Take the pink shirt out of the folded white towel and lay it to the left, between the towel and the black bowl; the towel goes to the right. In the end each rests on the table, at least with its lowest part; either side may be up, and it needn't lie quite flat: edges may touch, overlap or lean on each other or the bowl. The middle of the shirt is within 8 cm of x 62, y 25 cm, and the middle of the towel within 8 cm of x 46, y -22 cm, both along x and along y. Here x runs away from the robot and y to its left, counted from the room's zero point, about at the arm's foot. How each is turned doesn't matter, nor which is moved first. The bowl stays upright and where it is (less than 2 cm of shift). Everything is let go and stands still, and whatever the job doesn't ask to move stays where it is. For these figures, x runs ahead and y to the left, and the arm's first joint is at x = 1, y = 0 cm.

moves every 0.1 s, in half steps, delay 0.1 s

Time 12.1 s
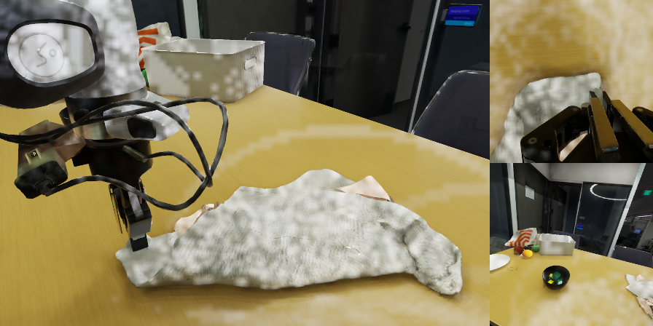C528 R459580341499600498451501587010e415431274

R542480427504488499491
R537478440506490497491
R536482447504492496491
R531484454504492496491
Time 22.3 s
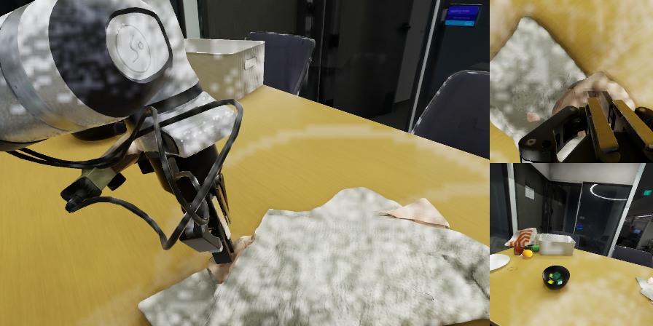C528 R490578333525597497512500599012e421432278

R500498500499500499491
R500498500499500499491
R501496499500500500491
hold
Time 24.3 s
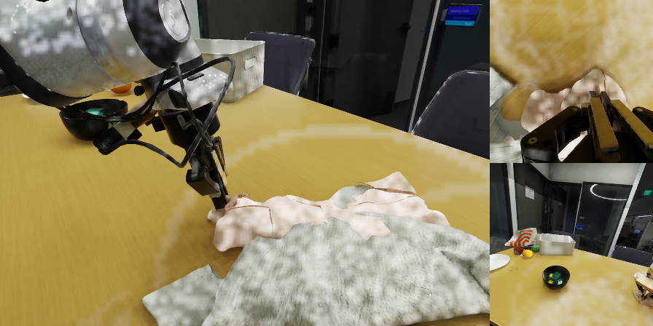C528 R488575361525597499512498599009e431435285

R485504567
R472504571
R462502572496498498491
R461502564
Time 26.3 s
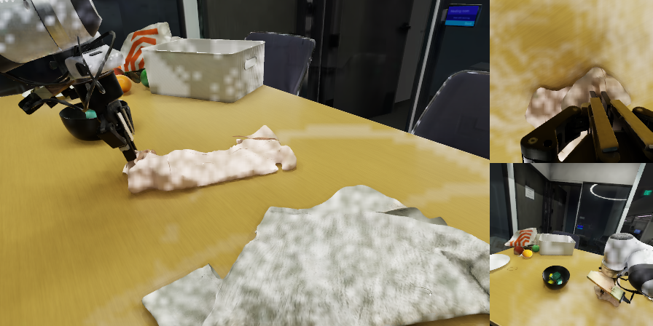C528 R438574404524597502496499600009e431444305

R422504551496494496491
R426504550496494496491
R445504538497496494491
R457506533
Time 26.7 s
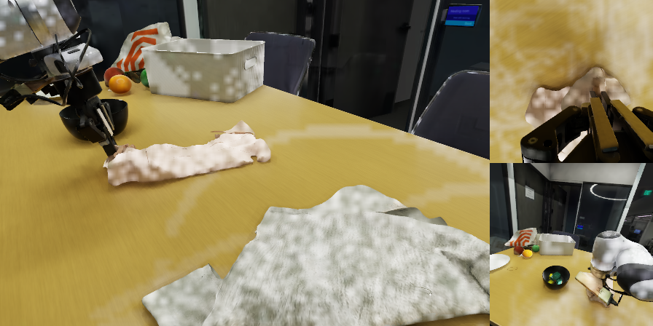C528 R426574411524597503492499600009e430446310

R463506528
R466506525499498496491
R469506522
R476506519
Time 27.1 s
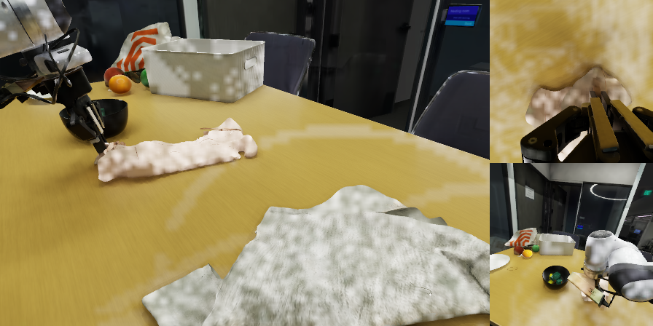C528 R420574415523597503491499600009e429449314

R482506513497500494491
R485506511497500494491
R485506511497500494491
R485506511497502494491
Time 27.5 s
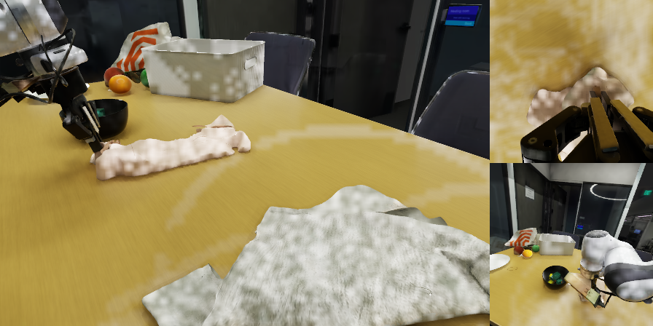C528 R417575417523597503490499599009e429450316

R484508512497502494491
R487508509499502493491
R491508505499502493491
R497506503499500493491
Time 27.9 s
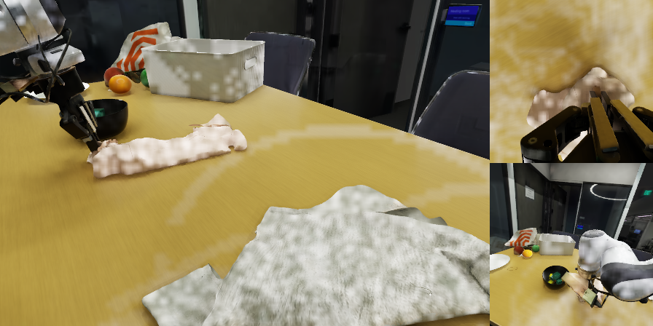C528 R415575418523597503490499600009e428451317

R499506501497500494491
R500506500497500494491
R500506500497500494491
R500506500
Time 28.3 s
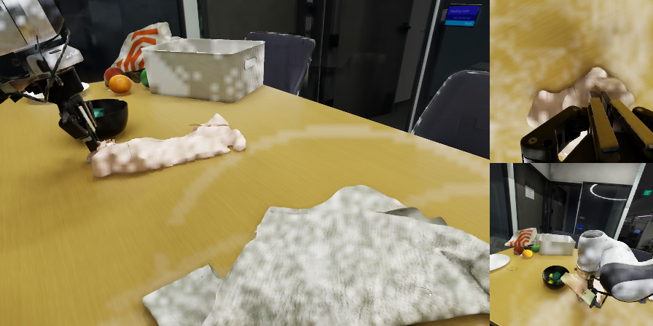C528 R414575418524597503490499599009e428451317

R500506500
R501504499
R501504499
hold
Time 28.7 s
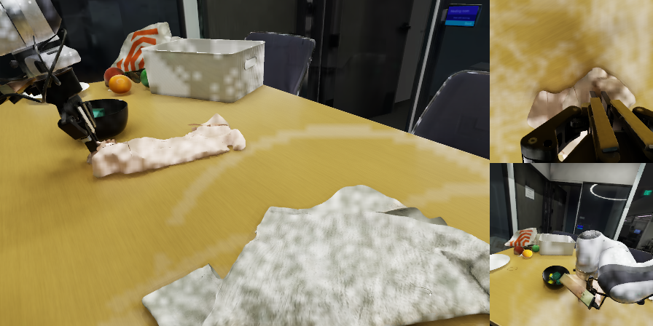C528 R414576418526597503490500599009e427452318

hold
hold
R500498500500500500538
R500494500500500500538
R496480498500500500537
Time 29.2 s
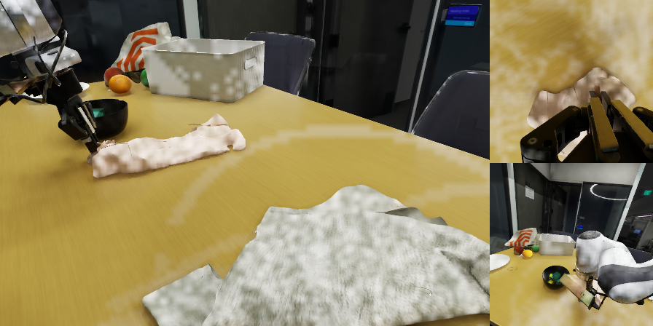C528 R414576418526597502490500600015e427452318

R492462500500500500527
R480424499500500500518
R471390494500500500508
R464362489
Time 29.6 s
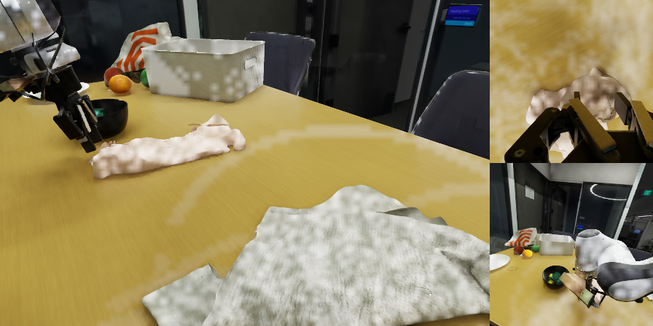C528 R413573419526597502491500600048e427451318

R463348485
R467356484
R470370481
R476400482
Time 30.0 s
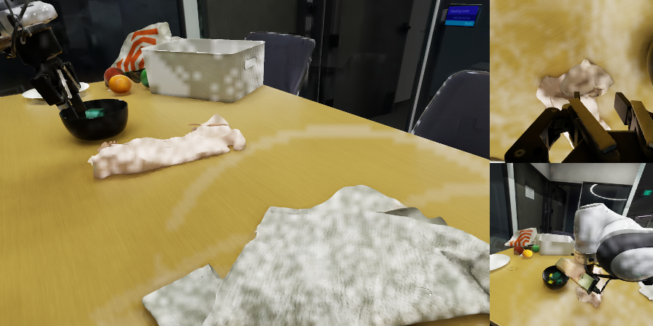C528 R408554420526596503492499600047e422445311

R481422482
R487452485
R491470487
R494482487
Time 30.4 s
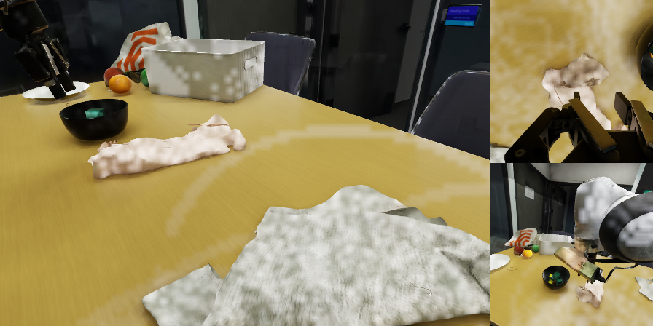C528 R406544419527596503492499600047e419442307

R494486487497496503500
R492486488
R495486488
R498488491
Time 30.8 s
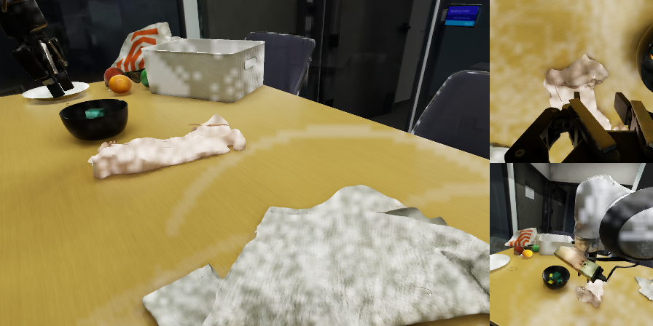C528 R406544419526596503491500600047e419442307

R500492494
R502498496
R502502496
R503506497
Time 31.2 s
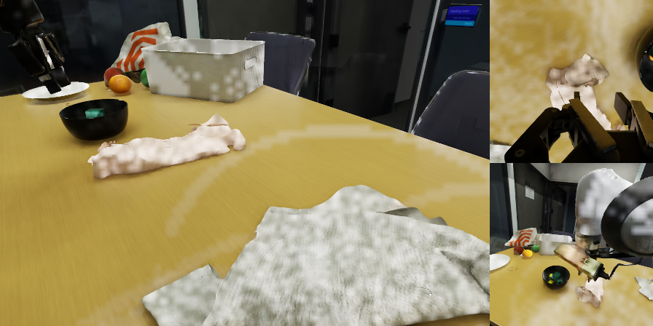C528 R405541418526596503490500600047e418441306

R503504497
R501504499
hold
hold
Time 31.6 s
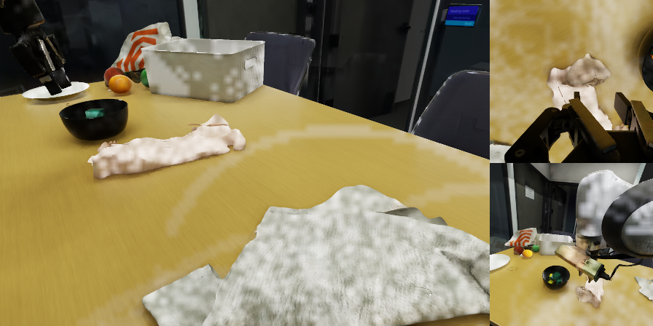C528 R406542417526596502490501600047e419441306

hold
hold
hold
hold
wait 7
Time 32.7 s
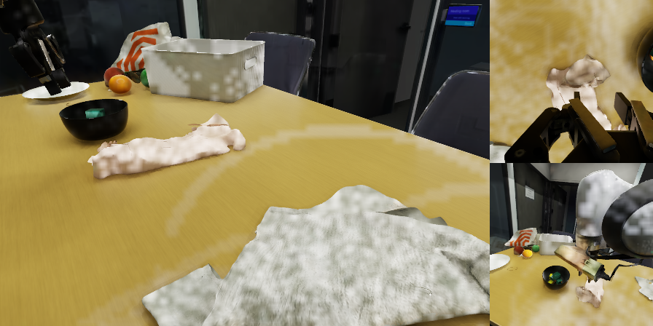C528 R405542417526597502490500600047e419441306

hold
hold
hold
hold
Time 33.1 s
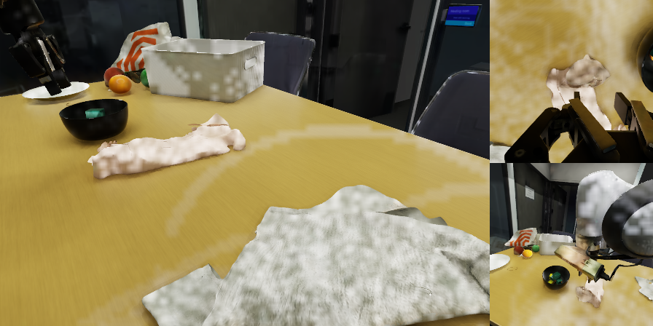C528 R405542417526597502490500600047e419441306

done
